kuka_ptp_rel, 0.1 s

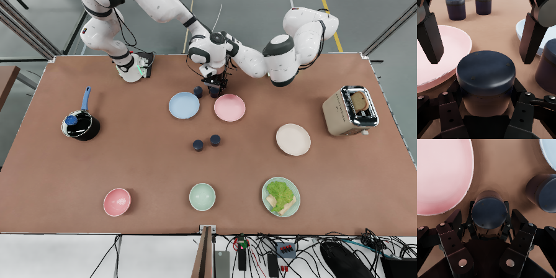R joints 64 27 9 -115 -8 142 95, 174 56 68, 1 0 -100, -29 -96 0, 79. L joints -24 80 -62 -140 143 57 -145, 172 51 22, 89 -27 -37, -29 -96 0, 60. Camera 822 24 940, -33 -1 -94, 0 100 -1

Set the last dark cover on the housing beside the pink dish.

R: PTP_REL {A1 -0.01, A2 -0.08, A3 0.01, A4 0.02, A5 0.03, A6 -0.10, A7 -0.03}
R: GRIP(79.0)
L: GRIP(44.7)
